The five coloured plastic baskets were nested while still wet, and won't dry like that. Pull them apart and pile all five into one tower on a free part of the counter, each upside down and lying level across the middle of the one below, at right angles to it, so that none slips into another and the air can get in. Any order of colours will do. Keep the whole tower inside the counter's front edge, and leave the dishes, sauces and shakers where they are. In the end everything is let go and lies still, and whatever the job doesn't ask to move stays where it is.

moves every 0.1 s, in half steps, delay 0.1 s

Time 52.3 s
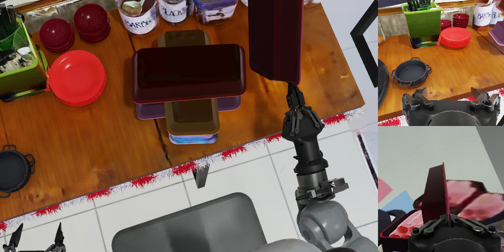C575 R551731337475477594588535532006e622740190 L414780265500559581600499500090e453736126

R408492477471460577495e491518509
R409502473467462575495
R404516464460466570495
R401530461455468561495
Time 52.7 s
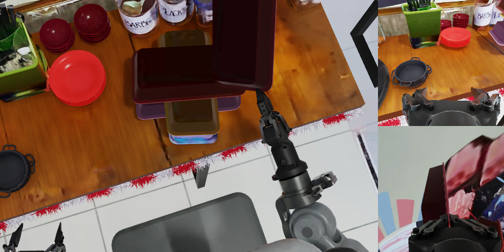C575 R534732332461482590543583535006e622743193 L414780265500559581600499500090e453736126

R403542457455474552495e454528475
R408552455455478543495e440532463
R436546467463488530495
R458532477477494516495
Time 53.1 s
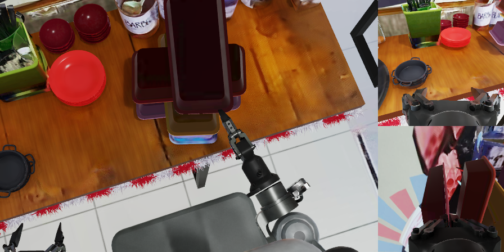C575 R516743324449496586507599509006e615747189 L414780265500559581600499500090e453736126

R473518486488496508495e464510473
R485516494494498504495e463508470
R502506501
hold
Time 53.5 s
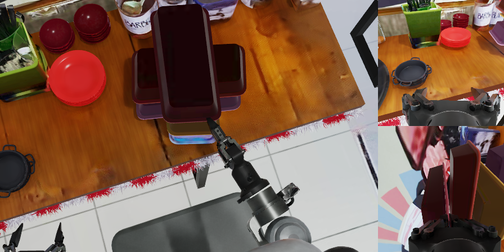C575 R511748322447501585502600500006e609749185 L414780265500559581600499500090e453736126

hold
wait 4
R504508502500502500495
R509518504500506500495
R507524503
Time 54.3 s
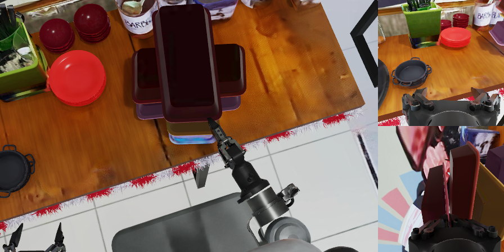C575 R512748322448500585501600501006e609749184 L414780265500559581600499500090e453736126

R500518500
R498510499500500500514
R500504500500500500513e489500491
R500506500498500499510e487500490
